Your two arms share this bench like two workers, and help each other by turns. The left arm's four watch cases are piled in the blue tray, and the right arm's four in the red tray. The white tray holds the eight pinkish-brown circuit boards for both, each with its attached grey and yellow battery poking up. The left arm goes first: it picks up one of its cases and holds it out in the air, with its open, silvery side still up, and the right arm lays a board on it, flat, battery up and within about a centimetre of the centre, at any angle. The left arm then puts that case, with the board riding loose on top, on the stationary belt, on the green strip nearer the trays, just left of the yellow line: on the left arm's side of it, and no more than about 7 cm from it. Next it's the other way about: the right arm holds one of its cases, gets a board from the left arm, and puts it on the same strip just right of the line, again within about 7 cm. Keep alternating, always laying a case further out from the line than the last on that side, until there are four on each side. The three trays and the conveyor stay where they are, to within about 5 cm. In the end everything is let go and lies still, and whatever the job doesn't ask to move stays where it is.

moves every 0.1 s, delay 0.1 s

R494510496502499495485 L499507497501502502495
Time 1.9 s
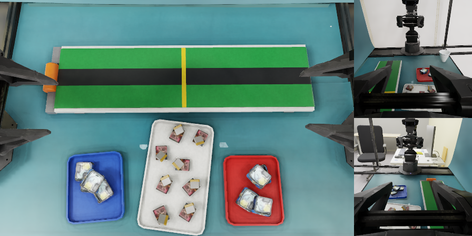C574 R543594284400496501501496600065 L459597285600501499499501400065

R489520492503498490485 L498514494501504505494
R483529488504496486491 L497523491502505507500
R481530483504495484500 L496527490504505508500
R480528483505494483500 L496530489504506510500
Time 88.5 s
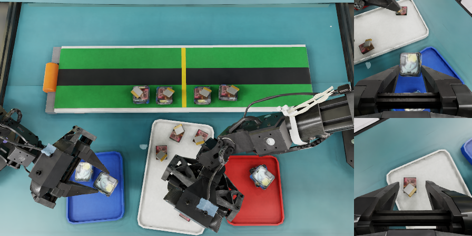C574 R507663247466577445414499551041 L464656264568565467453504412036

R505515501 L515494509497480502490
R506515501 L517492508496480501490
R506515500501499497500 L517493508495480500490
R506515501501499497500 L517494507494479499490
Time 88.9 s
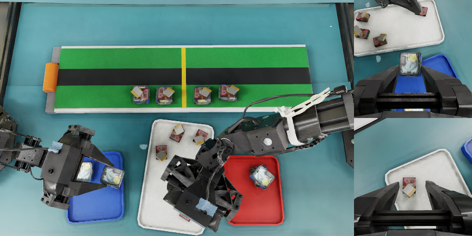C574 R507665247466577445414498551041 L467655267572567484477503403036

R506515500501499497500 L518494507494478498490
R506514500 L518494509495476497490
R505513500 L517495509497476497490
R506514500 L517495509499475498490
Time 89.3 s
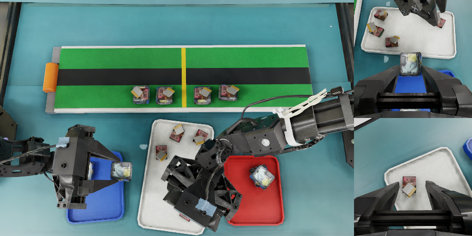C574 R507666247467577446414498551041 L472654270575566500501498400036

R505513500 L517494508501475500490
R506513500 L516494508500475502490
R505512500 L515494507500476502490
R506512500 L511495504499484501490
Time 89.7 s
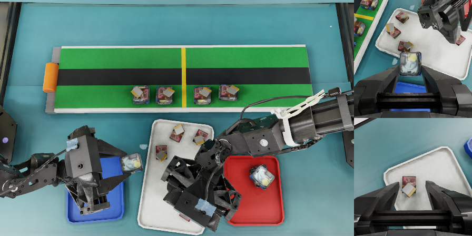C574 R507667247467577446414498550041 L477653273571566523531499405036

R506512500 L511495502500490500490
R505511500 L511495503500494499490
R505512500 L512494503500495499490
R506512500 L512494503500495499490
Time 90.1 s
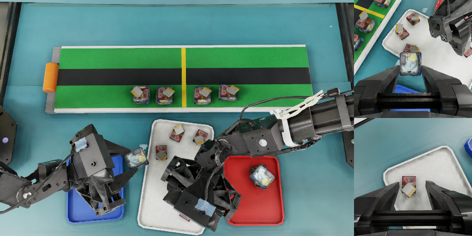C574 R507667247467577446414498551041 L479652274567568531543500410036

R505509500 L512494505500495499490
R504508500 L512493506500494499490
R505508500 L510494504500496499490
R504505499 L508495503
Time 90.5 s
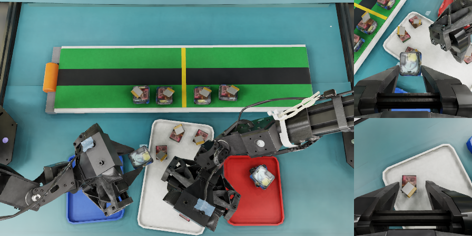C574 R507669247468578446414499551041 L481652275564568535549500413036

R503503500 L506495501
R502503500 L506494501
R502502500 L506495502
L504496502
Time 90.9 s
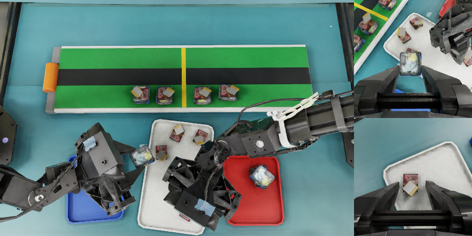C574 R508670247468578446414500550041 L482652275563568536550499413036

L503497501
L502498500
hold
hold
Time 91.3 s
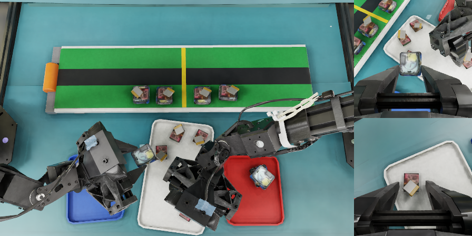C574 R508670247469578446414500550041 L483651275564568536550499413036

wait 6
R500500500500500500460
R500500499500500500460
R500500499500500500473
R499499499500500500476
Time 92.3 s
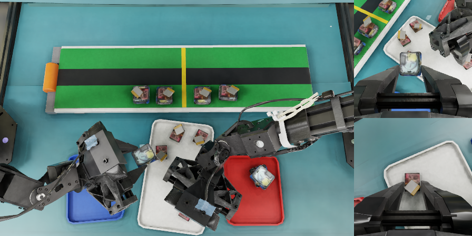C574 R508670247469578446414500550025 L483651275564568536550499413036

R500500501500501500476
R499500501500501500476
hold
hold
hold
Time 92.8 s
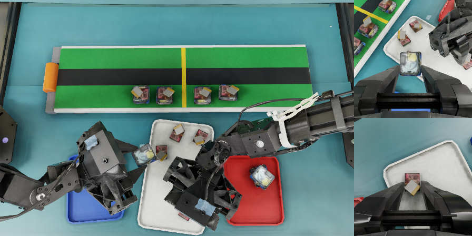C574 R508671247468578446414500551025 L483651275564568536550499413036

hold
R500486500
R500472500500501500490
R494458514500508501490
R489450527500514502490
R486457537501515503490
